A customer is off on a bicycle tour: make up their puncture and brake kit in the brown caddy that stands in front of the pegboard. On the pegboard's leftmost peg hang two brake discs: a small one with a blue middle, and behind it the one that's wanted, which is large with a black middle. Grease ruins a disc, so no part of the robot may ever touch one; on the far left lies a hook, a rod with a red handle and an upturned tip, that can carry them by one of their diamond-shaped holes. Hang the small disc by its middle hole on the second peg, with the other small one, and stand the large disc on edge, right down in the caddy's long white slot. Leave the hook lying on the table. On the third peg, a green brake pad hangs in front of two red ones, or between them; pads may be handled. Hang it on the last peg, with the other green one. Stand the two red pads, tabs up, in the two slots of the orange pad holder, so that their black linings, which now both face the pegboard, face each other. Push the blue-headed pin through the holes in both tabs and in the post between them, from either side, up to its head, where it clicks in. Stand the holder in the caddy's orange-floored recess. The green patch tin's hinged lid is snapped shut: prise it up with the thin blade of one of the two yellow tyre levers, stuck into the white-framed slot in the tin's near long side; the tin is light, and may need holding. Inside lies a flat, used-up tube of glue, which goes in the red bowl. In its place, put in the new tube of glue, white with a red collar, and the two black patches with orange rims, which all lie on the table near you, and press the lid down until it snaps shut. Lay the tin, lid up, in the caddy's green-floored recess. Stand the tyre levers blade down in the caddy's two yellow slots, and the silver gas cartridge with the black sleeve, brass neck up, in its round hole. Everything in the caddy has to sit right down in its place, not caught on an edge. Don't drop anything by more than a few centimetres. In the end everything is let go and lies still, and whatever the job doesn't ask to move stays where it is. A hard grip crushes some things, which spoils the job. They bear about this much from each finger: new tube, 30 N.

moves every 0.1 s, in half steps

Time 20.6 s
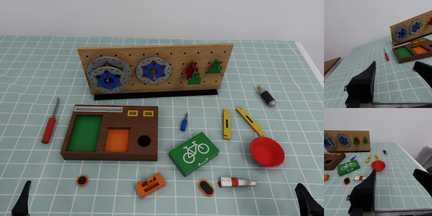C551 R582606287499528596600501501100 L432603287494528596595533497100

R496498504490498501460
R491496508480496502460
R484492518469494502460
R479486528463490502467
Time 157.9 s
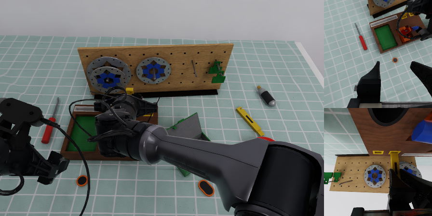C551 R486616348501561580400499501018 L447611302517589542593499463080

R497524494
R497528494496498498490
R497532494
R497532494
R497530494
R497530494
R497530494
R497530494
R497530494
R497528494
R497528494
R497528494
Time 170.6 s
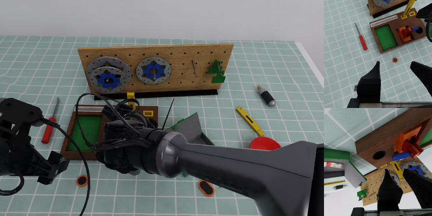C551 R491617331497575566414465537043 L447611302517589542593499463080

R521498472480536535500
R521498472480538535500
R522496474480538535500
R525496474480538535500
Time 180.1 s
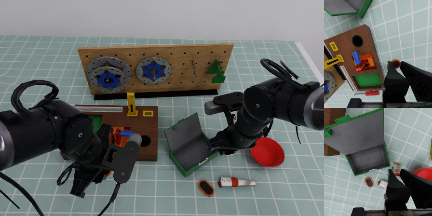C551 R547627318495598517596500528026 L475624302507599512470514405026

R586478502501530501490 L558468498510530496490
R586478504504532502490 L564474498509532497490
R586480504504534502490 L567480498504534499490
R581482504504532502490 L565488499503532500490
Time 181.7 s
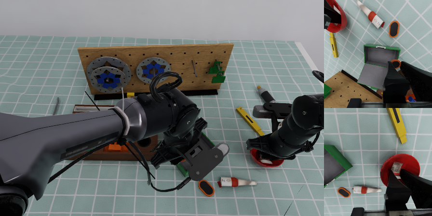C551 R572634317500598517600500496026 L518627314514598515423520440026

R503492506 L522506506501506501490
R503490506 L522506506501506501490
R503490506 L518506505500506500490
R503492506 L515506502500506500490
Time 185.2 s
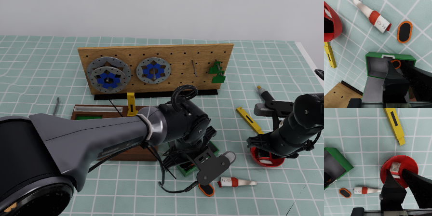C551 R572633318500598519600501495036 L524636315515598513419520445026

L497506506
L497506506501500501514
L497506506501500501507
L497506506501500501505
L497504506
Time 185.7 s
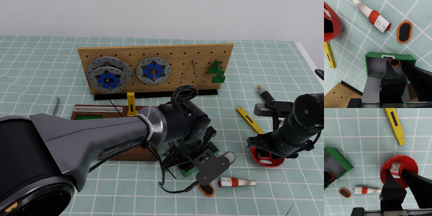C551 R572633318500598519600501495036 L524636315514598513419520445033

L497504506
L498502504
L498500504
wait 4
L500476500501500499500
L500452500504502499500
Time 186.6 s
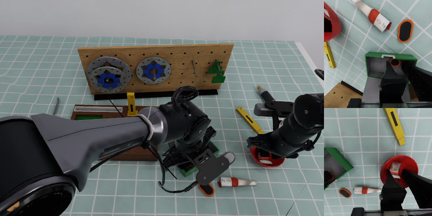C551 R572633318500598519600501495036 L524636316515598514419520445033

L482442495503498500500
L464438490500496503500
R504480502501498499500 L446450480496490504500
R506458503506498497500 L432464471491488505500
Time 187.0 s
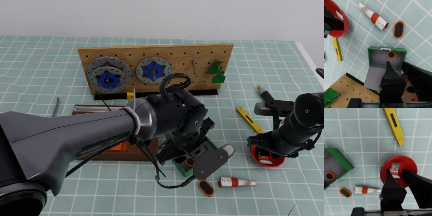C551 R572631318500598520600501495036 L520627315514598516420521444033

R495454491503494497500 L428472469490476501540
R485464481499492499500 L429476471490466498540
R463472469496480498500 L442478472489458494540
R445474464499470499500 L451480474489454491521
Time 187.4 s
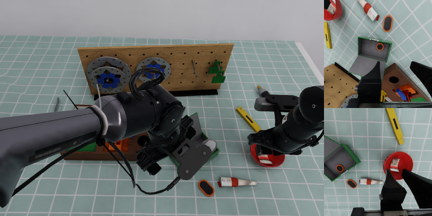C551 R568624315498598520600501501036 L509624312512598514431518430083

R456482473501474499500 L470486482492466494508
R450488470500470497509 L474486483493466493500
R443492463497466497509 L472486485493464490500
R455496466497472497505 L475486485495468491500
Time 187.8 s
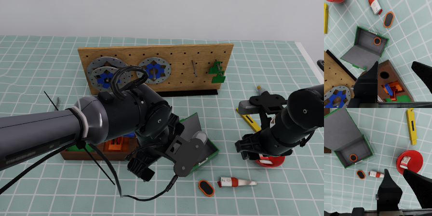C551 R558621311494598521598502517044 L504622310512598514446518418087

R449502463496468496500 L474486486493466490500
R443508460493464496500 L472484485493462490500
R456510467495470494500 L478488485495468491500
R453516467492468494500 L475486485495464488500
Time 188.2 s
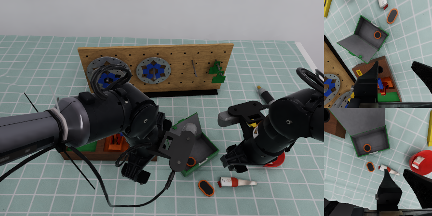C551 R549621305492598517594502534044 L500620308513598514463518409087

R446524466489466491500 L472486485495460488500
R457524474490470493500 L478488488496468490500
R456536473488470490500 L478486488495466488500
R456544473486468488500 L474486486495464488500
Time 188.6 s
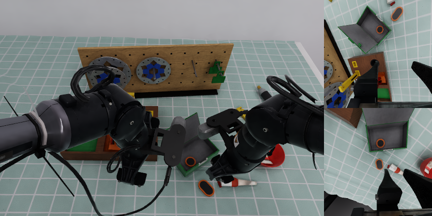C551 R540624301492599511588502548044 L496619307515598515481518403087

R463540477488474490500 L479488487495468488500
R467540479488476490500 L475488485495466488500
R467540479489476488500 L472486485493460487500
R478532485490482490500 L467484485493454484500
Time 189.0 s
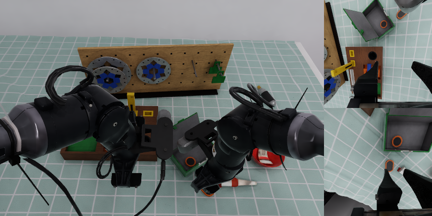C551 R533630297496600504581501558044 L491617305517597516501516401087

R492520491495488494500 L465484483493450484500
R503510497497494494500 L467484482495450483500
R506508500 L467484482495450483500
R506508500 L467484485495450483500
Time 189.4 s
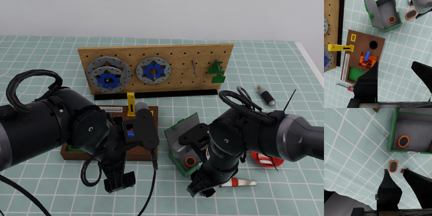C551 R532631296497600502579501561044 L485615303519596519529513405087

R506510500 L467484485494450481500
R506506500 L467484485495450480500
R503504500 L469486485496454481500
L481490488498466486500
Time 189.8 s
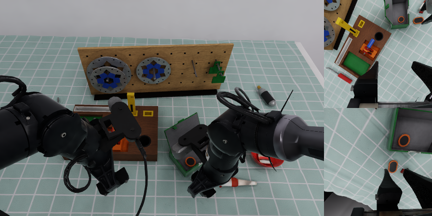C551 R533632296499600502579500561044 L480613301521595522553508416087

L485492490496472487500
L485492490498474489500
L483492491498474489500
L486494491498476489500
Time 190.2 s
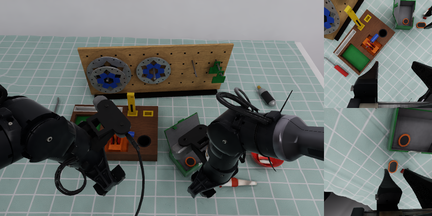C551 R533632296499600502579500561044 L477612300522594525565504424087

L486496491498478489500
L486496491498476489500
L486496491499478490500
L493496493499486493500
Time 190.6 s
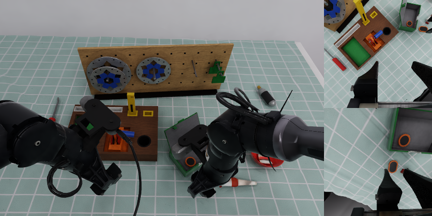C551 R533632296499600502579500562044 L475611300523594526573501432087

L497498494500492494500
L500498494
L500498494
L500498494
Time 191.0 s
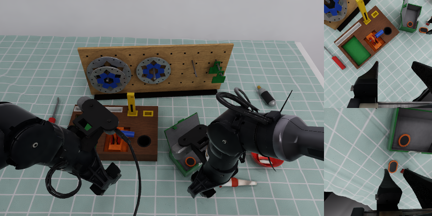C551 R533632296499600502579500562044 L475611300524593527574500433087

L502498496
hold
hold
hold
